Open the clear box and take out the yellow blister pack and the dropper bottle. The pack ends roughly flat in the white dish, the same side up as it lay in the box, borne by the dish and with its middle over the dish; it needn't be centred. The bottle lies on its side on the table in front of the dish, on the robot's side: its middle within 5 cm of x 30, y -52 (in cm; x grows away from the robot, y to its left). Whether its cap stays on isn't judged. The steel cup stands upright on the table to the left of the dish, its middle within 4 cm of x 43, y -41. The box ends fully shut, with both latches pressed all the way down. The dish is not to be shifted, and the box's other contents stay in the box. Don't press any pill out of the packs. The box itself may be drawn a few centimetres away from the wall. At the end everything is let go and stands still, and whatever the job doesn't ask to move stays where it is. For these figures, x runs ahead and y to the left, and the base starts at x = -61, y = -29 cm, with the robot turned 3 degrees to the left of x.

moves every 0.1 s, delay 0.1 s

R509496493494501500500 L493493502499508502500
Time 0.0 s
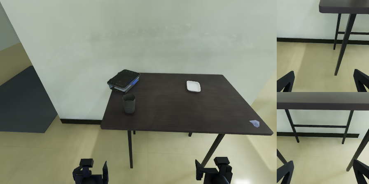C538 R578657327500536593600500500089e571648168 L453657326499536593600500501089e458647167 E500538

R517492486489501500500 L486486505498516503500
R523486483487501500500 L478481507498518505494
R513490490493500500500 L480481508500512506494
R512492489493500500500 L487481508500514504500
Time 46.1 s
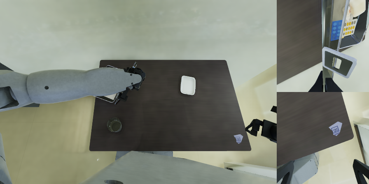C568 R628656266503600508593500462089e652575160 L484660333484590541411469533006e389594284 E508569

L500499500500500500519
hold
hold
hold
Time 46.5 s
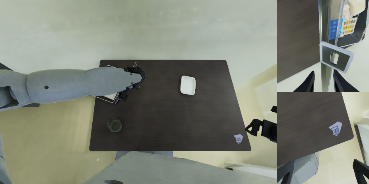C568 R628656266503600508593500462089e652575160 L484659333484589542411468533028e388593284 E508569

hold
L501479498498499498500
L502458497497498495500
L490459504495493492500
L476473512493489491500
L463490511490486492500
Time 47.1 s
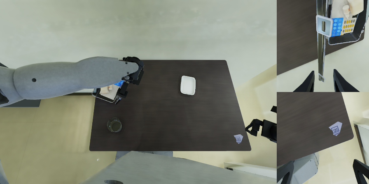C568 R628656266503600508593500462089e652575160 L483647333490593535407479529028e385589284 E508569

L459495508489485492500
L462495509490485491500
L464496511490485491500
L464508509490486494500
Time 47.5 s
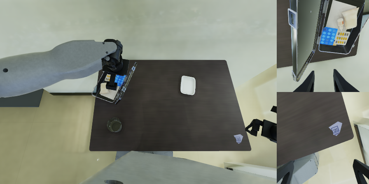C568 R628656266503600508593500462089e652575160 L470645336497598519401495512028e375581278 E508569

L465518508491486497500
L473517505493490498500
L481523503494491499500
L484528503494491499500
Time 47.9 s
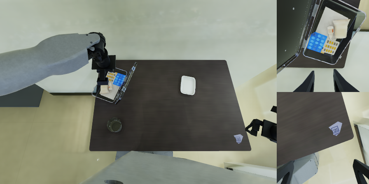C568 R628656266503600508593500462089e652575160 L458650339500600508400500495028e370578273 E508569

L483534503493490499500
L489525500494494500500
L494526499496497500500
L498530500498498499500
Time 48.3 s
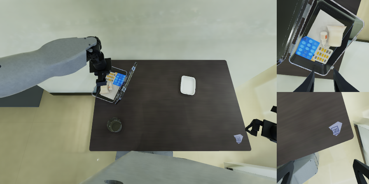C568 R628656266503600508593500462089e652575160 L452661340500600501401500485028e371581272 E508569

L497535501498498500500
L495529497497498501500
L500523497
L503518499
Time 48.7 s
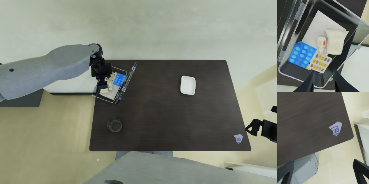C568 R628656266503600508593500462089e652575160 L450673340500600498402499482028e373585273 E508569

L503518499
L503516498
L502514497
L502510498e503508497
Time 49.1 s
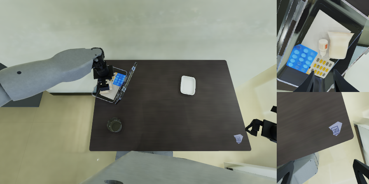C568 R628656266503600508593500462089e652575160 L451679341500600499402500482028e375588273 E508569

L501508499e503507497
L501510497
L501510496
L502509497
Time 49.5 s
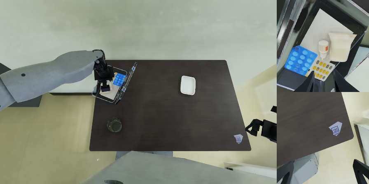C568 R628656266503600508593500462089e652575160 L451682341500600499402500481028e376590272 E508569

L502505498
L501502498
hold
hold
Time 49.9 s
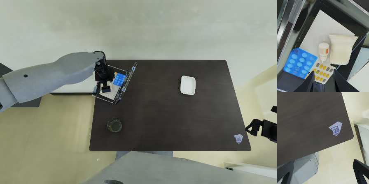C568 R628656266503600508593500462089e652575160 L451684340500600499402500482028e377591272 E508569

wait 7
L501514499501501500500
L501525499501502500500
L500525495
L501521495
